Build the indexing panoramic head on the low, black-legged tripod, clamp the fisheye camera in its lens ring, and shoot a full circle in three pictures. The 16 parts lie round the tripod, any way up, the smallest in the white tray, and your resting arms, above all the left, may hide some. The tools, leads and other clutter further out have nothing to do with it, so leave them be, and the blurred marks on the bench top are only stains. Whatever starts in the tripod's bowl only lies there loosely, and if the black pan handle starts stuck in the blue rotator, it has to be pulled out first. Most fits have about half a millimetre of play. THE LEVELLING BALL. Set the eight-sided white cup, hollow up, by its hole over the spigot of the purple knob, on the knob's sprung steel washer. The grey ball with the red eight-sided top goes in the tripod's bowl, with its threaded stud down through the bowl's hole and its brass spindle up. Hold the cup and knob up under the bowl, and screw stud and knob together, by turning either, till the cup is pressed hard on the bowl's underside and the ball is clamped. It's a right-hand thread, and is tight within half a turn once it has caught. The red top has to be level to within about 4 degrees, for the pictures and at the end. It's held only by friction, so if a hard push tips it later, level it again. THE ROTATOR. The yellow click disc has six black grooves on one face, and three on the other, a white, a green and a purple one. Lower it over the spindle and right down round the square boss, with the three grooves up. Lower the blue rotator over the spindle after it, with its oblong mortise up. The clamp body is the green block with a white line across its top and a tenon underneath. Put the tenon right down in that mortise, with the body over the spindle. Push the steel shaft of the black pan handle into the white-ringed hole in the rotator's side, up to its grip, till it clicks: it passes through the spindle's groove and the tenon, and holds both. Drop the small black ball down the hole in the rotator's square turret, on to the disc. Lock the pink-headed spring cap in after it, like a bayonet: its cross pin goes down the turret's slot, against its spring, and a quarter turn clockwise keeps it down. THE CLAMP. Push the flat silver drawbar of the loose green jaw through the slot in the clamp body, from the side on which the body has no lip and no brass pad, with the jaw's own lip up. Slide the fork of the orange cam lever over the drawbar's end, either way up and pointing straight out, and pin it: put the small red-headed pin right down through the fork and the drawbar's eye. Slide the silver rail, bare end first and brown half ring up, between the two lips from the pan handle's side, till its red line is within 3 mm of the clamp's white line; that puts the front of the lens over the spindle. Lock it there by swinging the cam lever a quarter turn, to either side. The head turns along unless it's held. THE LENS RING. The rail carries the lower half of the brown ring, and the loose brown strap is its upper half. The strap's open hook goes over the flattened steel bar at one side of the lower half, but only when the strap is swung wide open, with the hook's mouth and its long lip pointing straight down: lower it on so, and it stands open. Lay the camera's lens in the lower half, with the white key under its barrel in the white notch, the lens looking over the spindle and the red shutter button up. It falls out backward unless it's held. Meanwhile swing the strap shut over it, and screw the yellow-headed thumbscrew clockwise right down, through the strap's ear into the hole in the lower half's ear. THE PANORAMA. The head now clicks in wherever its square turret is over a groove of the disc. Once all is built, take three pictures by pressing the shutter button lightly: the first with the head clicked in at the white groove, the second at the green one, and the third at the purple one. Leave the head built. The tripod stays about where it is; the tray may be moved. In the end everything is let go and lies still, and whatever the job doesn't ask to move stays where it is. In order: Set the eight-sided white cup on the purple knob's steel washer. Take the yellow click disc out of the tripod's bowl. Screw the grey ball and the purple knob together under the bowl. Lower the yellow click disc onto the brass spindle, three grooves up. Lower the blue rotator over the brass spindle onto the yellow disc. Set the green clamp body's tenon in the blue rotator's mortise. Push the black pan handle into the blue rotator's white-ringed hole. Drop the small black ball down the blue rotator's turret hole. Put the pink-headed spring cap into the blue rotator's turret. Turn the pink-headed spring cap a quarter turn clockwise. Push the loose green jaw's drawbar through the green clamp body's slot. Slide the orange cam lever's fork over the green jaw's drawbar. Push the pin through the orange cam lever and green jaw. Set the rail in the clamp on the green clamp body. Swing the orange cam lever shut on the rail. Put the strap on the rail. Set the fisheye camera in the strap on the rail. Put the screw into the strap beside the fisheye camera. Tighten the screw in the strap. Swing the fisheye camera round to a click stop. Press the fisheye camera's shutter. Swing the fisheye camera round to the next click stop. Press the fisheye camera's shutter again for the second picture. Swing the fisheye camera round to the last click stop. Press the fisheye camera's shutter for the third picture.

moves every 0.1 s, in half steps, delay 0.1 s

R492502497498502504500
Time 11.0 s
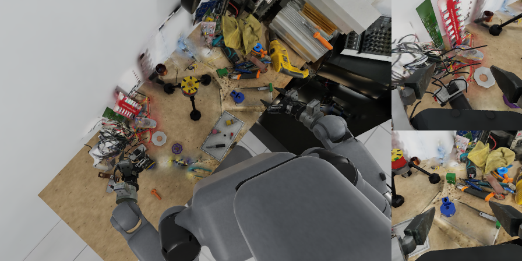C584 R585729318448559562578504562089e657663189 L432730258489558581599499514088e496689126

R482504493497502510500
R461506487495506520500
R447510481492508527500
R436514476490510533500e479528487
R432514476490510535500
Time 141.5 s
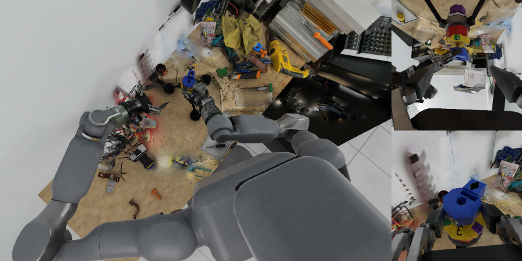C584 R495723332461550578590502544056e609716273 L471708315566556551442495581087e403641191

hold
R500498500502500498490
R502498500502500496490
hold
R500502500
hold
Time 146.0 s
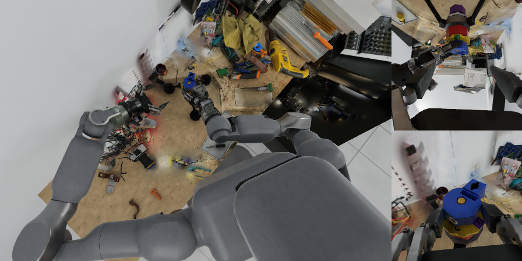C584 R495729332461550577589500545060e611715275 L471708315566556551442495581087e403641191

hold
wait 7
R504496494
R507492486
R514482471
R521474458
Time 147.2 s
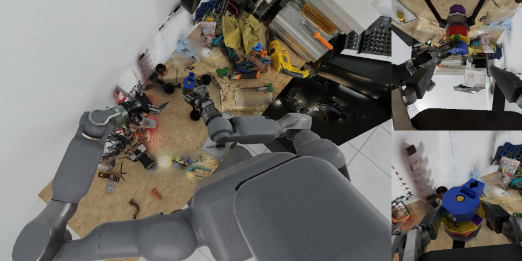C584 R496728330462550578590500544066e613715274 L471708315566556551442495581087e403641191

R531480458498492496500
R540490463495484492500
R555502478495478486484e589458512
R563508490495472484484e608430529
R570514501497470482487
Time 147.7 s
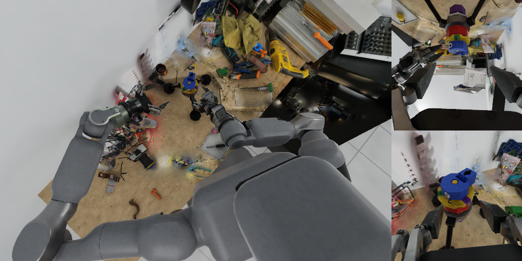C584 R507728321454557568581495559054e628706275 L471708315566556551442495581087e403641191

R571512507497470480500
R567512512497470480500e601372547
R565510516497470482500e591360546
R564514522499468480500
R562516522499468478500
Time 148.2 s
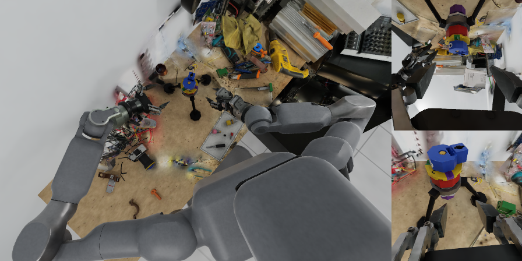C584 R522733321447569549559488580050e651679283 L471708315566556551442495581087e403641191

R558518528497470478500
R552518535497472480500e531410510
R547516543497472482500e517426513
R545518545497470480500
R540518551497470480500
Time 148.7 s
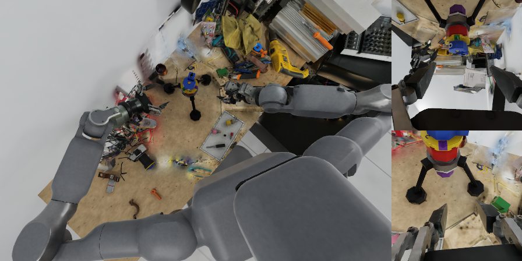C584 R532738325447579531533486593050e659660286 L471708315566556551442495581087e403641191

R534518554497470480500
R530518562497470480500
R522518567497470480500
R515516569497470482500
R510516567495470482500
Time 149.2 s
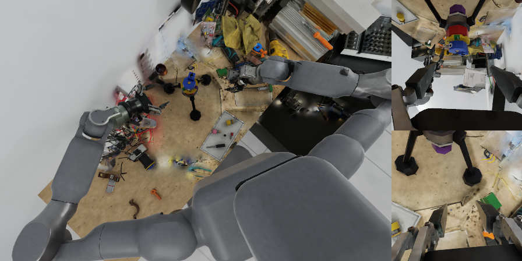C584 R540745337457590510499488599050e653651296 L471708315566556551442495581087e403641191

R511518571495470482500
R507518576495472482500
R501510552497484488500e453484543
R497508544499486490500e456482537
R501510542497482490500
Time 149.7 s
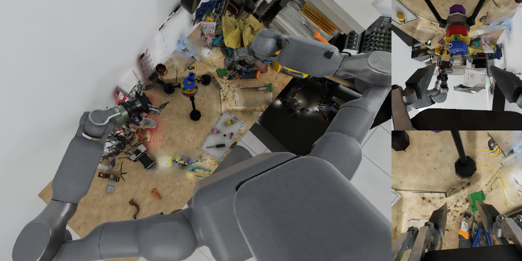C584 R542749350468595497476495597050e641650307 L471708315566556551442495581087e403641191

R499510546497484490500
R500506534499490492500
R498508524500492494500
R497510520500492496500
R497510518500492496500
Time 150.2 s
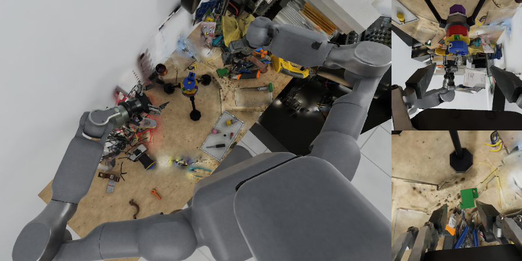C584 R543752357474596492466498594050e633649313 L471708315566556551442495581087e403641191

R497508514500494496500
R495506512
R497504510500496498500
R496508506
R494510504
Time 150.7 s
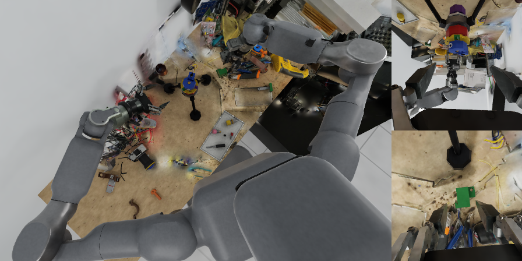C584 R543754359477597491462500593050e629649315 L471708315566556551442495581087e403641191

R494510502
R496506502
hold
hold
hold
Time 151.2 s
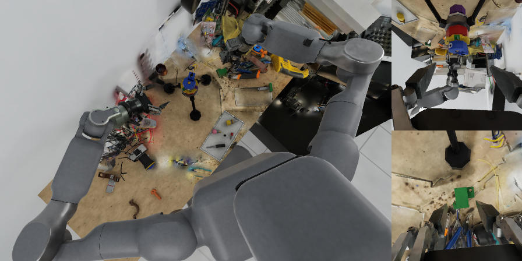C584 R542755360477597491462500593050e628650316 L471708315566556551442495581087e403641191

hold
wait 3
R496508500
R492518499
R490532495498498502500
R490536495
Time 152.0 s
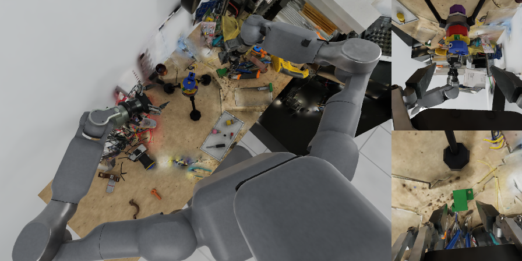C584 R541757360476597491462499592050e627651316 L471708315566556551442495581087e403641191

R494532494
R494526494
R494522494
R496518496
R498516496
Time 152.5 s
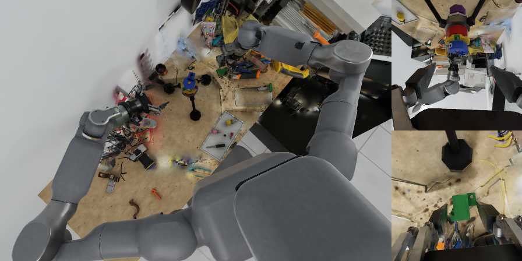C584 R539763359476597490461500592050e624654317 L471708315566556551442495581087e403641191

R498514496
R498512496
R498512496
R498512498
R498508498
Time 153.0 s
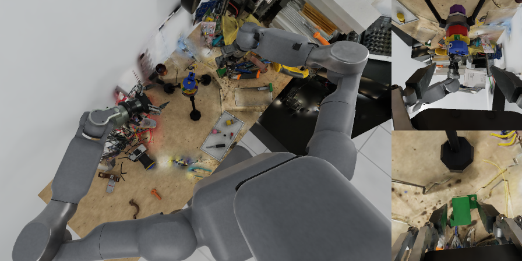C584 R538766359476597490461500592050e623655317 L471708315566556551442495581087e403641191

R498504498
hold
hold
hold
R500500498500500500460
R500500500500500500460
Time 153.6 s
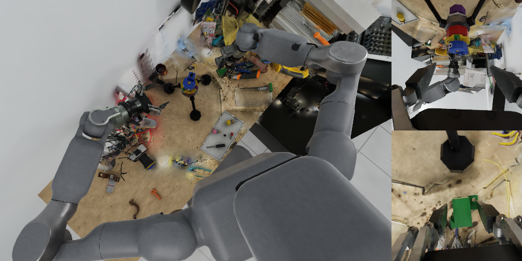C584 R538767359476597490461500592045e623656317 L471708315566556551442495581087e403641191

R500500500500500500460
R502500498500500500475
R502500498500500500475
R500500500500500500475
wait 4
R502492500
R502482500
R501470492500494500490
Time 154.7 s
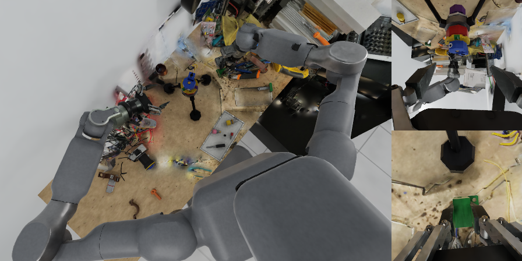C584 R538767358476597490461500592026e623655317 L471708315566556551442495581087e403641191

R499462488500490500490
R500470472500478500490
R501480460500470502490
R503488450500466502490
R505492450500464500490
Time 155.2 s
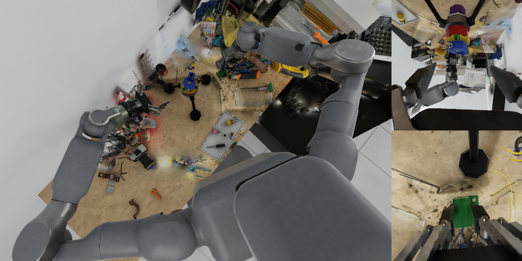C584 R538761352478596486446500584026e625652317 L471708315566556551442495581087e403641191

R502494466500478500490
R502496472498482500490e504504498
R504498472500478500490
R500498470500480502490
R499498478498488500490
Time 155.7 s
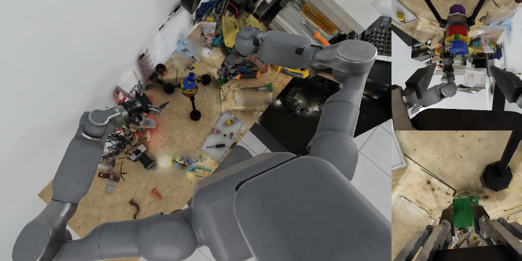C584 R539761344481596481429500571026e626652316 L471708315566556551442495581087e403641191

R503502484498490500490
R501506486500490500490
R501506486500490500490
R499506484500492500490
R499506488500494500490
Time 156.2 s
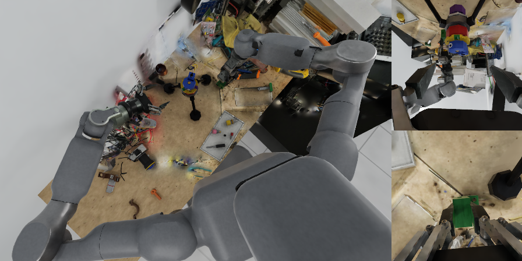C584 R539762340483596479423500564026e626652316 L471708315566556551442495581087e403641191

R499508492
R500510496
R500508496
R500504498
hold
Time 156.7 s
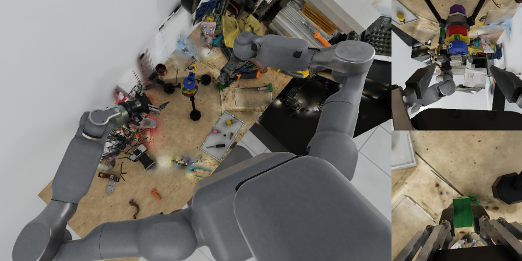C584 R539764339483596479422500563026e625653316 L471708315566556551442495581087e403641191

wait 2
R498506500
R498510500500498500490
R500514498
R500508500
R500508500
